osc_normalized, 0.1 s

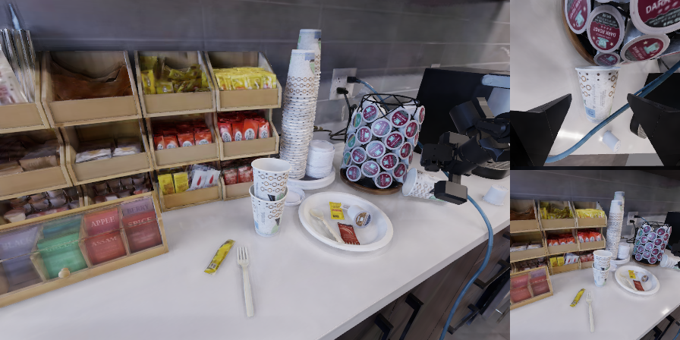R 418 -168 87, 52 -32 -79, 51 -62 59, 85. Camera 99 537 417, 80 -38 -47, -43 -90 2

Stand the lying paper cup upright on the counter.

[0.011, -0.006, -0.020, 0.003, 0.013, 0.005, -1.00]
